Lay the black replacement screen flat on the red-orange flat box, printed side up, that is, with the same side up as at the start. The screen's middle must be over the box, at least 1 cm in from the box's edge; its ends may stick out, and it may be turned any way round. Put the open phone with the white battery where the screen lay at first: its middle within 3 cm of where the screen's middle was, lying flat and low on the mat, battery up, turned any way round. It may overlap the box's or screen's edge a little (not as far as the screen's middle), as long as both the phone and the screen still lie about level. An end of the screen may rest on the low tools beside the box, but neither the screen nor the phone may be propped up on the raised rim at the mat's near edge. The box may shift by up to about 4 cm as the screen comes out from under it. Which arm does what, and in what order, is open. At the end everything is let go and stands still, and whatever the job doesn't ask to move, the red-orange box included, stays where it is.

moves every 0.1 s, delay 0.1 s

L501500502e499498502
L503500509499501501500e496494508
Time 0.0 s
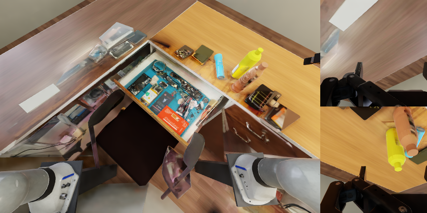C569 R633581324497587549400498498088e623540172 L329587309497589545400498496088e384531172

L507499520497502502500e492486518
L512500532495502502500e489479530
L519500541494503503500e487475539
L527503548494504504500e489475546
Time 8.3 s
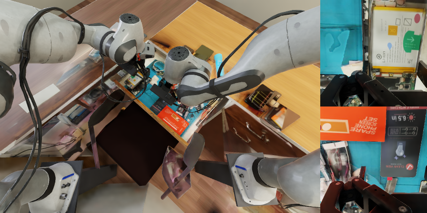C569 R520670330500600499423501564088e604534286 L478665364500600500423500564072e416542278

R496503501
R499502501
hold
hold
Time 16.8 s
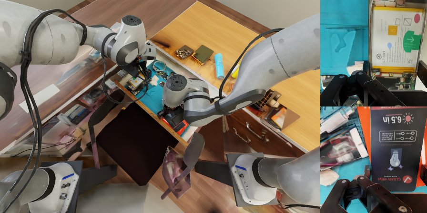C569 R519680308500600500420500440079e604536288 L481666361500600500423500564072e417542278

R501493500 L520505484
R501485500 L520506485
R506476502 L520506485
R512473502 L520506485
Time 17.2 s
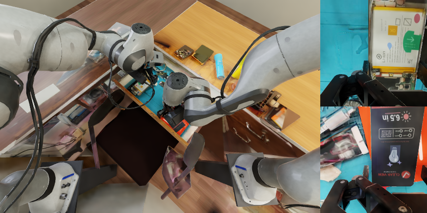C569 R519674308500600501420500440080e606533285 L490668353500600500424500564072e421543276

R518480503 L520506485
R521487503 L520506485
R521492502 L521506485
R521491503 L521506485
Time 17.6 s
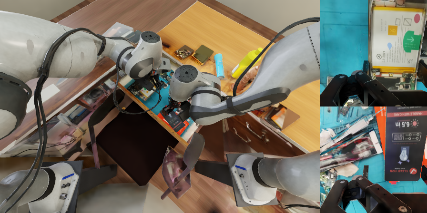C569 R527668310500600500420500440080e611527278 L499670345500600500424500564072e425544274

R521490503 L521506486
R521491502 L521506485
R521491503 L521507485
R521491503 L520507485
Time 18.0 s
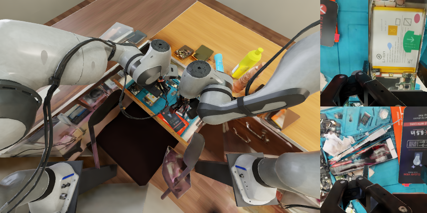C569 R535665312500600500420501440080e615523272 L507672339500600500424500564072e428545273

R521491503 L514511489
R520491502 L508514492
R512495501 L503510497
R510495501 L502508498
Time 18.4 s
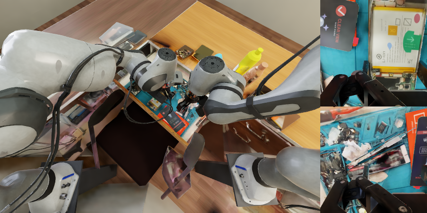C569 R544661314501600500420501440080e617518264 L512677334500600500423500564072e431548272

R510495501 L501507497
R514495503 L501510496
R507497500 L501509498
R505497499 L501504500
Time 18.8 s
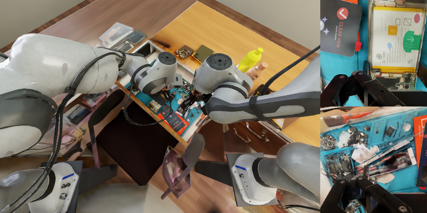C569 R547660314500600500420500440080e617517259 L512680333500600500423500564072e432549272

R506497501 L501502501
R507497501 L501503501
R506497500 L500504501
R506497501 L500504501
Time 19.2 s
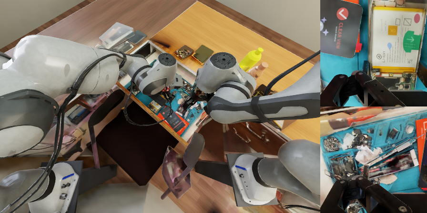C569 R550658314500600500420500440080e617516257 L512680332500600500423500564072e432549272

R506498501 L501502501
R502499500 L501502501
L501502501
L501502501
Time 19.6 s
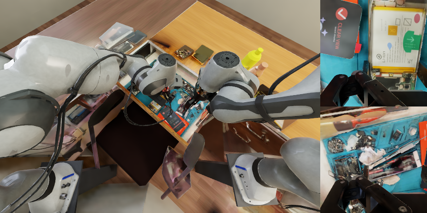C569 R552658315500600500420500440080e619516256 L512681333500600500423500564072e433550273

L501502501
hold
hold
hold
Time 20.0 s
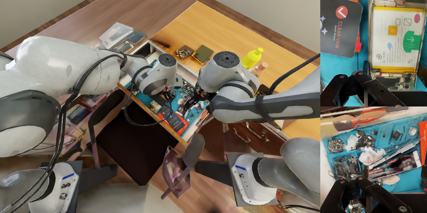C569 R552658315500600500420500440080e619516256 L512681333500600500423500564072e433550273

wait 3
L499501500499500500514
L499500500499500500509
L499500500499500500509
L500499499
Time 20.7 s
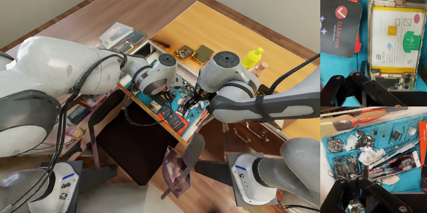C569 R552658315500600500420500440080e619516256 L512681333500600500423500564079e433550273

L501488499
L500478499
L499461500
L498452498
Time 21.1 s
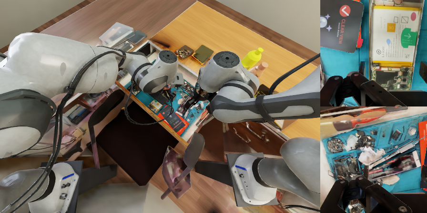C569 R552658315500600500420500440080e619516256 L513673333500600500423500564080e431546271

L498453498
L498460498
L499482499
L499496499
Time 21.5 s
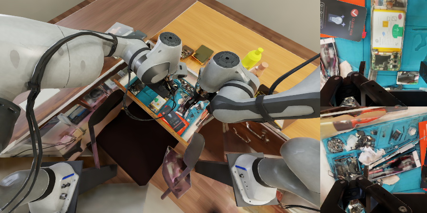C569 R552658315500600500420500440080e619516256 L512657333500600500423500564080e427540267

L499503499
hold
hold
hold
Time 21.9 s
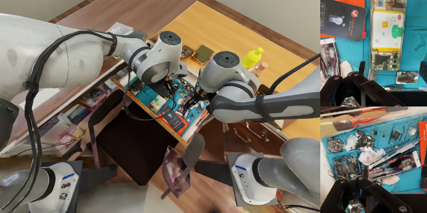C569 R552658315500600500420500440080e619516256 L512658333500600499423500564080e427539267

hold
hold
hold
hold
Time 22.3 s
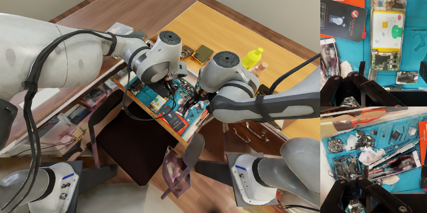C569 R552658315500600500420500440080e619516256 L512657333500600499423500564080e427539267

hold
hold
hold
hold
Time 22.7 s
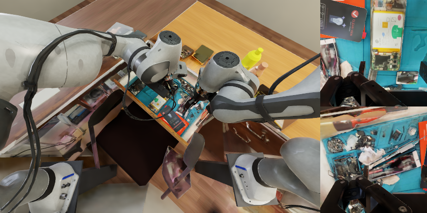C569 R552658315500600500420500440080e619516256 L512657333500600499423501564080e427539267

hold
hold
hold
hold
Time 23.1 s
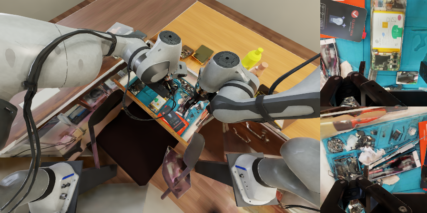C569 R552658315500600500420500440080e619516256 L512657333500600499423501564080e427539267

done
